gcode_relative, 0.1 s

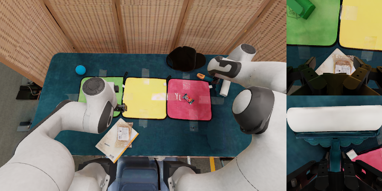R 607 -479 27, 1 0 -100, -92 38 -1, 25. L 334 145 154, 0 0 -100, 8 -100 0, 85. Camera 159 -14 879, 35 1 -94, 4 -100 0

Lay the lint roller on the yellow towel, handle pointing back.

T1 G91 G1 X0.0 Y0.0 Z0.0 A0.0 B0.0 C0.0 S0.3
T2 G91 G1 X-0.2 Y0.4 Z0.1 A0.0 B0.0 C0.0 S85.0
